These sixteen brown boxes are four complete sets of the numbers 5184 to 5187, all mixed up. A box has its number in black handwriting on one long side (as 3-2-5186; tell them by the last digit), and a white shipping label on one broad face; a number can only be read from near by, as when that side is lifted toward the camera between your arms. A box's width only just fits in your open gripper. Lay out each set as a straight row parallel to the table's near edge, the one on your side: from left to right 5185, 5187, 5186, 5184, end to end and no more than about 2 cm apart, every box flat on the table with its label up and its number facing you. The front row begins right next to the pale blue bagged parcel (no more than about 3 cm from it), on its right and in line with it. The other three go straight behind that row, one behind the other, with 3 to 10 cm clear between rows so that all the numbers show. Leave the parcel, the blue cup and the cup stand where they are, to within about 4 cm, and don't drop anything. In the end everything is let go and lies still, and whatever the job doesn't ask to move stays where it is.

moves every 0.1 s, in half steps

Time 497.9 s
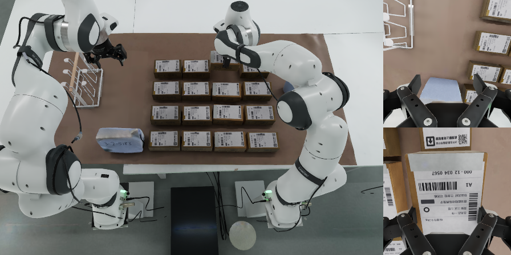C568 R540760444495600503505497600079e590666335 L416709399500600500599500514088e402647280

R528522500494492490490
R528520500494492490490
R528520500494492490490
R528520500494492490490
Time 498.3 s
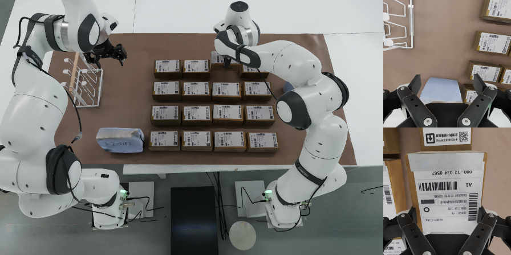C568 R541761444496600502504498600079e590666335 L416709399500600500599500514088e402647280

R522518498494494492490
R514512500496496494490
R506506500
hold
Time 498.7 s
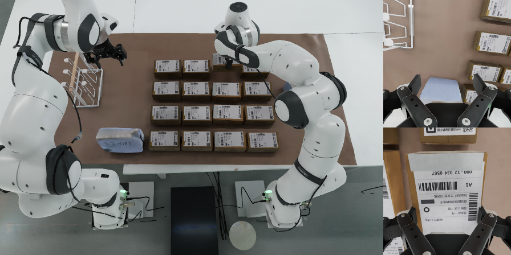C568 R543763444500600500501500600079e589667336 L416709399500600500599500514088e402647280

hold
R500496498
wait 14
R500498498498502500490
R498498498498504502490
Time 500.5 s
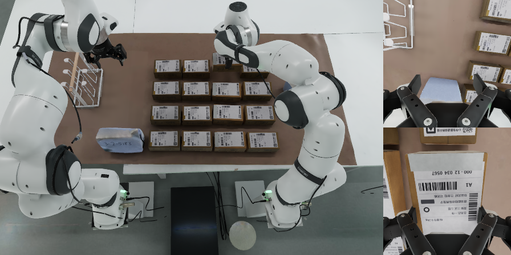C568 R543763444500600500501500600079e589667336 L416708399500600500599500514088e402647279

R498510498
R498522500
R498538500
R498552500
R496562504
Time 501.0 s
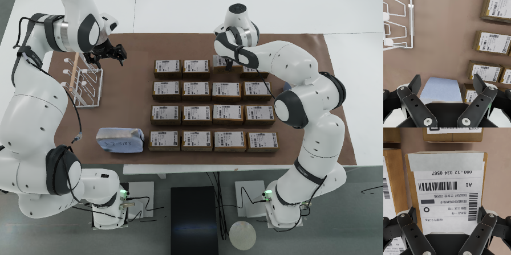C568 R544766443500600498501502600079e589668337 L416709399500600500599500514088e402647279

R494566510
R492554512
R494550514504504502490
R494544514504504502490
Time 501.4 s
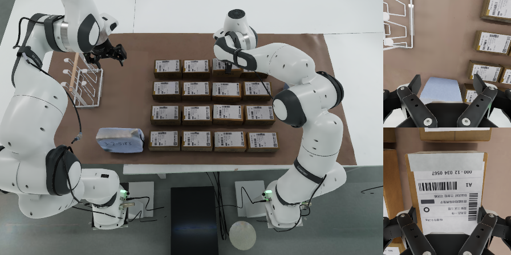C568 R544772443500600498501502600079e588669338 L416708398500600500599500514088e402647279

R494540514504504502490
R494538514504504502490
R496536514504504502490
R496532514504504502490
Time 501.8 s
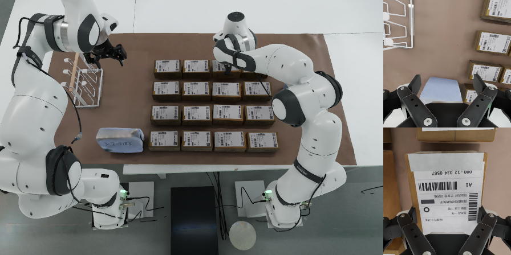C568 R543775443500600498501502600079e588670339 L416708398500600500599500514088e402647279

R496532514504504502490
R496532514504504502490
R496530514504504502490
R496528512
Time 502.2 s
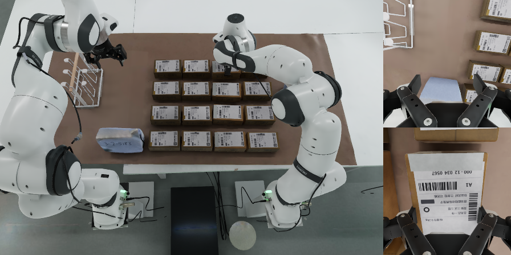C568 R543777443500600498501502600079e588670339 L416708398500600500599500514088e402647279

R496524512
R496522514
R496520514504504502490
R496518514504504502490
R496518514
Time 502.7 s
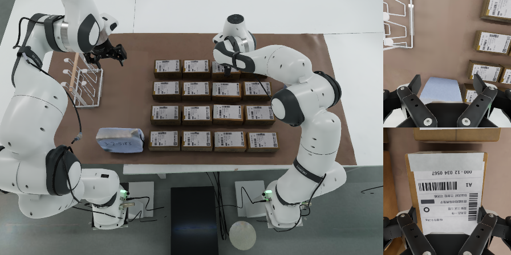C568 R543778443500600498501502600079e588671340 L416708398500600500599500514088e402647279

R496518514
R498516512
R498512508
R498510504
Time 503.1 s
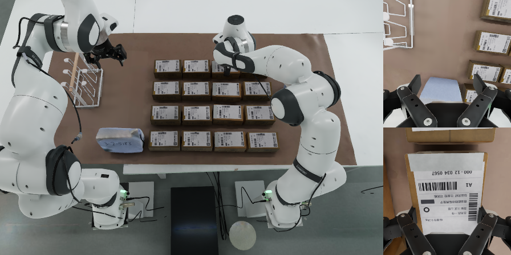C568 R543779444499600500503500600079e588671340 L416708398500600500599500514088e402647279

R500510502
R500510502
R500508502
R500508500500500500514
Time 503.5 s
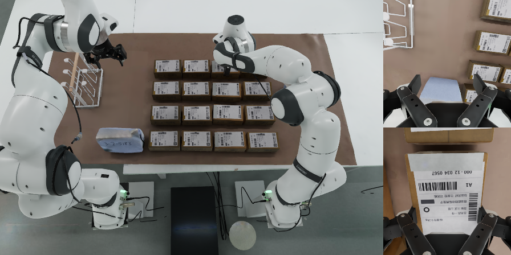C568 R543779444499600500503500600079e588671340 L416708398500600500599500514088e402647279

R500508498500500500510
R500500496500500500510
R502490492498500500507
R502460492
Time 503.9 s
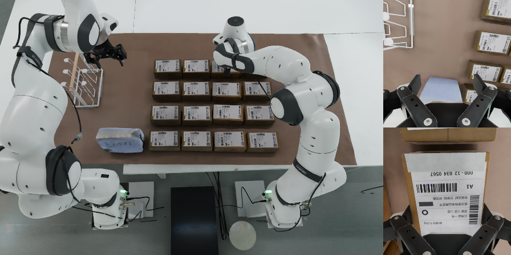C568 R543781444499600500503500600089e588672341 L416708398500600500599500514088e402647279

R500434490
R500398490
R500368488
R500354486
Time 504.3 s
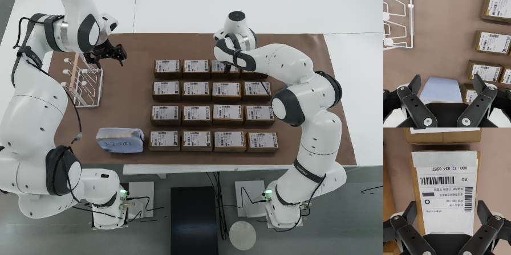C568 R543772446499600501503499600089e588670339 L416708398500600500599500514088e402647279

R500352484
R500372484
R498394486
R498428486
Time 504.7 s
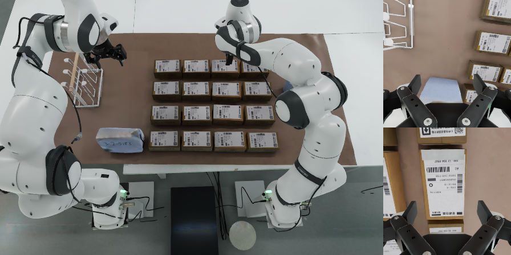C568 R543757446499600502504498600089e590667336 L416708399500600500599500514088e402647279

R498452484
R498468482
R498474480
R496474480
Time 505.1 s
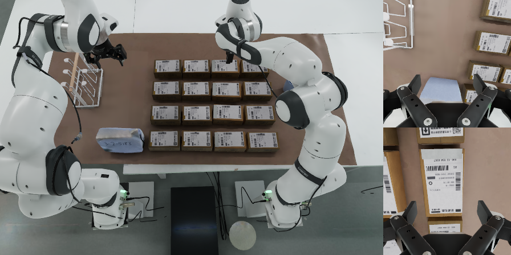C568 R544755447499600502504498600089e590667336 L416708399500600500599500514088e402647279

R496474480
R496474484
R498480488
R500486490
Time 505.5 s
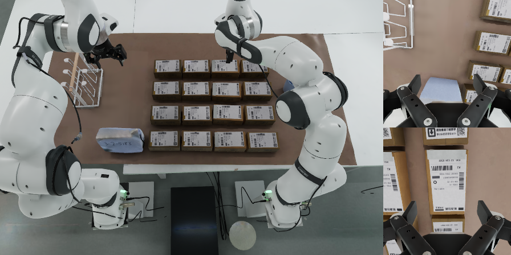C568 R543752445499600500503500600089e590666335 L416708399500600500599500514088e402647279

R500494494
R500500496
R500504496
R498506498
R498506496
R498504496
R498504498
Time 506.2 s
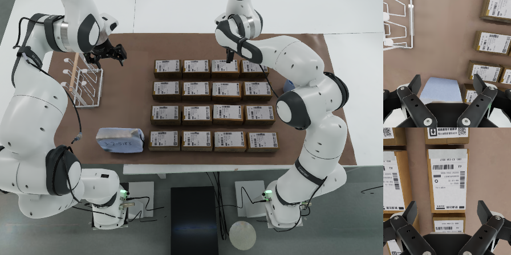C568 R543751445500600499503501600089e590666335 L416708399500600500599500514088e402647279

R498504498
hold
hold
hold
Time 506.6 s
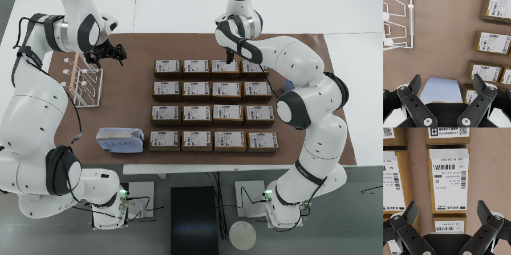C568 R543752444500600499503501600089e590666335 L416708399500600500599500514088e402647279

hold
hold
hold
hold
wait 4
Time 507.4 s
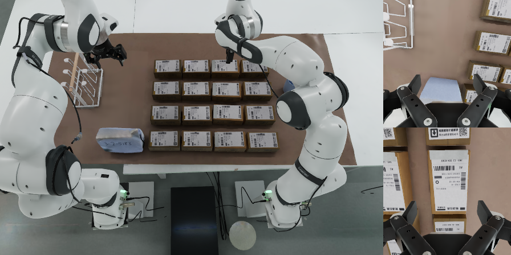C568 R543752444499600499503501600089e590666335 L416708399500600500599500514088e402647279

hold
hold
hold
hold
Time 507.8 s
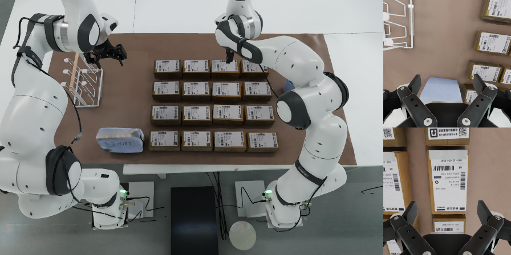C568 R543752444499600499503501600089e590666335 L416708399500600500599500514088e402647279

hold
hold
hold
hold
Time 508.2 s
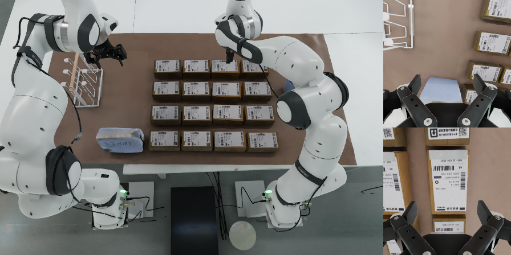C568 R543752444499600499503501600089e590666335 L416708399500600500599500514088e402647279

done
